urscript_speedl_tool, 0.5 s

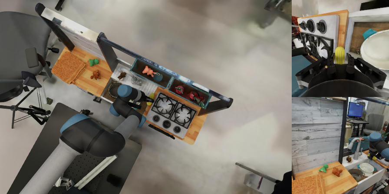R 18 1433 148, 52 85 -11, -79 53 30, 42. Camera 1615, 0 99 12, 100 0 0

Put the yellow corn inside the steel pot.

speedl(in_tool([0.001, 0.001, 0.000, 0.01, -0.01, 0.00]), a=5)
rq_move(249)
